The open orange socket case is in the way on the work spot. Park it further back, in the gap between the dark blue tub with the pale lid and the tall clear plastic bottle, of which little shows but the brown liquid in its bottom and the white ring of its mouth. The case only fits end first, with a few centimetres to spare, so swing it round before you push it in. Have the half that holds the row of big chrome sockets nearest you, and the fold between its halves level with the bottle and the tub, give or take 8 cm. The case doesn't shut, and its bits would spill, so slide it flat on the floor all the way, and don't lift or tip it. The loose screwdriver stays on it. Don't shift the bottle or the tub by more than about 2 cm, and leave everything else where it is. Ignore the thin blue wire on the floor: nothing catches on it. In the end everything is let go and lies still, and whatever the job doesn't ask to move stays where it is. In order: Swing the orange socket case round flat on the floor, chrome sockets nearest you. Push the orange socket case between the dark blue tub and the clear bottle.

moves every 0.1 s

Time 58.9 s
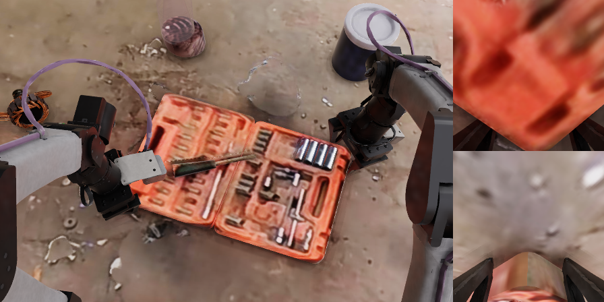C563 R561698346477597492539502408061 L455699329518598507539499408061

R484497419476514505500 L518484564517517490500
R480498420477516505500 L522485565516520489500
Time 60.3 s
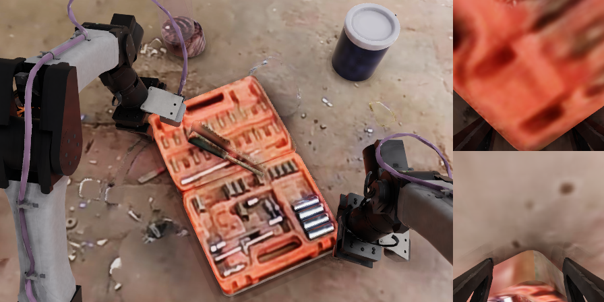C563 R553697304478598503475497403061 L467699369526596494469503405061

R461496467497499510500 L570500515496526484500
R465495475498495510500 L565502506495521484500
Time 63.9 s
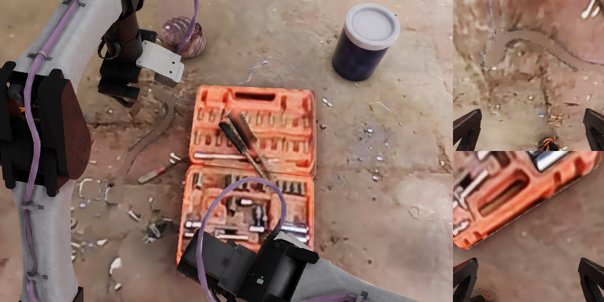C563 R511677280496598517576514437089 L458671373496600502483501401089

R495500503504493495500 L491490488499492497500
R496501503504493495500 L493492489499493497500
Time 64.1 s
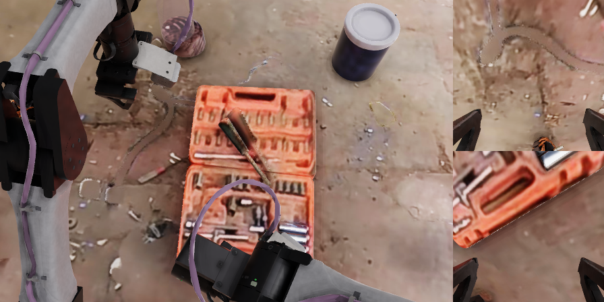C563 R510677280496598518578514439089 L457671372497600501486500401089

R495501502504493495500 L492492490499492497500
R495501502504492495500 L491492492499492497500
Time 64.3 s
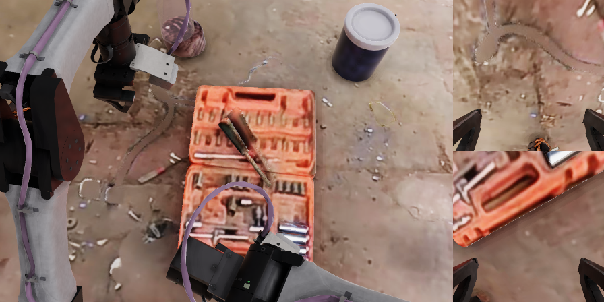C563 R508678280497598519580514442089 L456672371497600500488500401089

R494501502504492495500 L491492492499492497500
R497499503504494495500 L494491492500494498500
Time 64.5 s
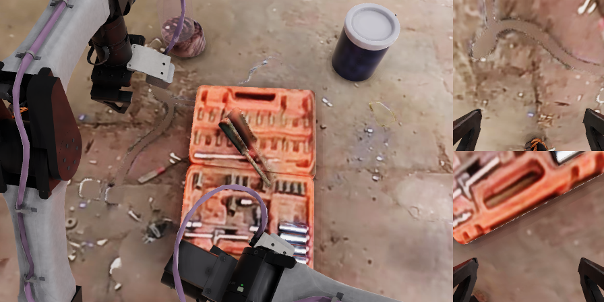C563 R507679280497598520582514444089 L455672371498600499491499400089

R499499504503496496500 L497491493500495498500
R502500504503497496500 L499491494501497498500
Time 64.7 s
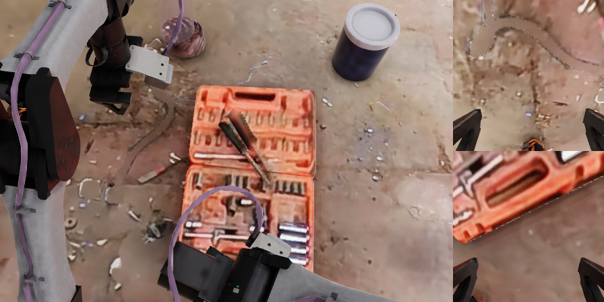C563 R506679280497598520583514445089 L454673371498600499493499400089

R503501504502498497500 L500493495501497498500
R500500500500500500500 L500500500500500500500
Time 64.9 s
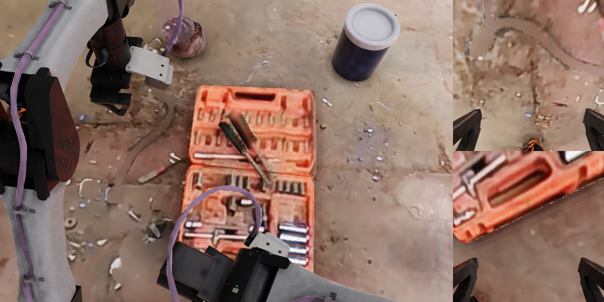C563 R506679281496598521583515446089 L454673371498600499493499400089

R500500500 L500500500
hold
